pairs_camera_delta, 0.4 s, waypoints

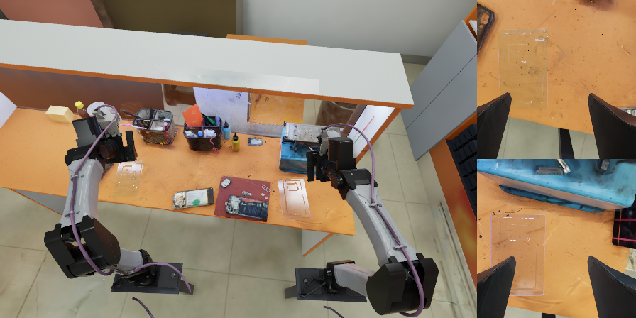R 283 39 874, -1 -21 98, 99 -10 -1, 72. L -407 -17 887, -4 -20 98, 100 -8 2, 78. Camera 955, -1 -51 -86

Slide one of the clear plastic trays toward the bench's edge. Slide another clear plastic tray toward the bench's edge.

R: position x=-26 y=+3 z=+42 rotation rx=+5.2 ry=-0.2 rz=+1.8 grip=-1 | L: position x=-21 y=-4 z=+49 rotation rx=+4.0 ry=+0.5 rz=+0.0 grip=-1
